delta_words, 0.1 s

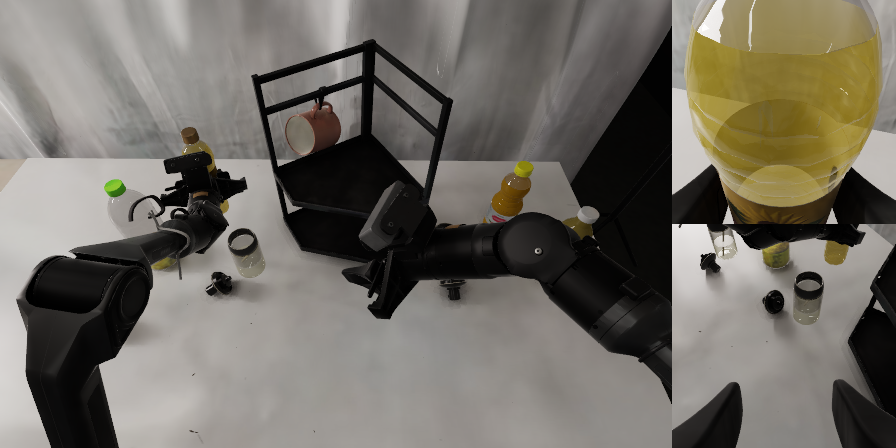R 22 429 277, -71 61 35, 44 0 90, 52. L -294 570 580, -27 35 90, 96 2 28, 58. Camera 717, -2 79 62, 100 3 0

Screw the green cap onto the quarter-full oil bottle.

R right 0 open 1 L left 6 down 12 away 7 tipaway 2 ccw 1 tipright 1 close 41
